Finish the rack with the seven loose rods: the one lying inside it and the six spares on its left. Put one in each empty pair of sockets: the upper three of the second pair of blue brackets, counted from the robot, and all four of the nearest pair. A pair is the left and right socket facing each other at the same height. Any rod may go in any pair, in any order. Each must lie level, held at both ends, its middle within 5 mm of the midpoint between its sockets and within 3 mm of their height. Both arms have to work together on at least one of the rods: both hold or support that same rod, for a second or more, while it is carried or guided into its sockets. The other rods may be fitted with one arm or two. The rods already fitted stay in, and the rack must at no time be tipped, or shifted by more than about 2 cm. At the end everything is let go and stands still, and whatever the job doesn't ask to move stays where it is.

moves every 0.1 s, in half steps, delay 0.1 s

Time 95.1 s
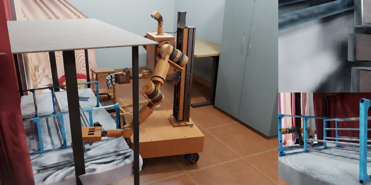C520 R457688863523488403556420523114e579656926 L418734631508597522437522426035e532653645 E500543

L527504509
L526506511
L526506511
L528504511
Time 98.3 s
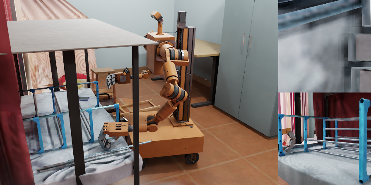C520 R457688863523488403556420523114e579656926 L458735649508597522437522426035e566644630 E500543

L526502511
L526502511
L526502511
L524502511
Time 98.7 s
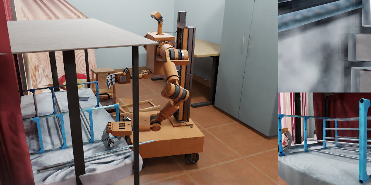C520 R457688864523488403556420523114e579656926 L463735651508597522437522426035e568643630 E500543

L521504508
L519502508
L519502510
L519502508
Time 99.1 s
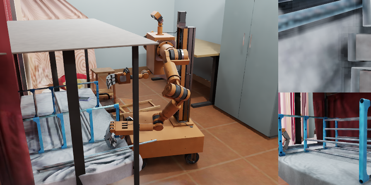C520 R457688864523488403556420523114e579656926 L468735653508597522437522426035e570642629 E500543

L517502507
L513502506
L513502505
L511502504
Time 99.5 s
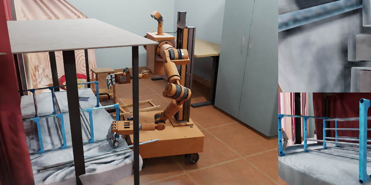C520 R457688864523488403556420523114e579656926 L471735655508597522437522426035e571641629 E500543

L509502504
L509502504
L509502504
L509502504
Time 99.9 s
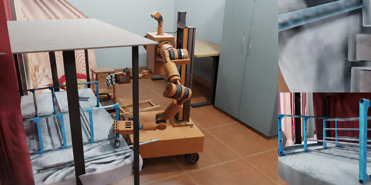C520 R457688864523488403556420523114e579656926 L473735656508597522437522426035e572641629 E500543

L507502503
L506502503
L506502503
L506500501
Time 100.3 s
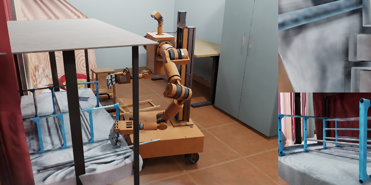C520 R457688864523488403556420523114e579656926 L474736656508597522437522426035e572641629 E500543

L506500501
L506502501
L506502503
L506502503
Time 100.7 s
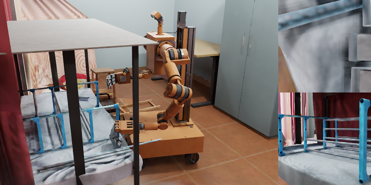C520 R457688864523488403556420523114e579656926 L475736657508597522437522426035e572641629 E500543

L504502501
L504502501
L506502503
L506500503
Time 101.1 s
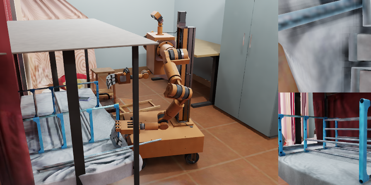C520 R457688864523488403556420523114e579656926 L476736657508597522437522426035e573640629 E500543

L506500503
L504502501
hold
hold
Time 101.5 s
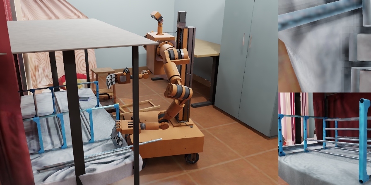C520 R457688864523488403556420523114e579656926 L477736658508597523437522426035e573639628 E500543

hold
hold
L500500500
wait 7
L500456500
L500408500
L502440500
L501486496
hold
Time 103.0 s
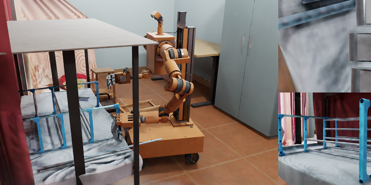C520 R457688863523488403556420523114e579656926 L477724657508597523437523426035e573630624 E500543

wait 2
L496498497500498502500e500504502
L485494491499492506500e499514506
L475490483498482512500e496528511
L468486474497472518500e493540517
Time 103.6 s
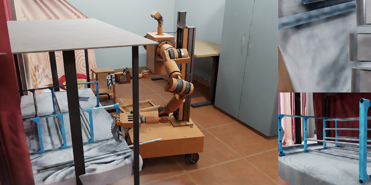C520 R457688864523488403556420523114e579656926 L476724656505597522439521423035e573632625 E500543

L466484465496464520500e489550524
L471486458497456518500e486556530
L484492452497450516500e481560535
L501500449496444511500e478564541
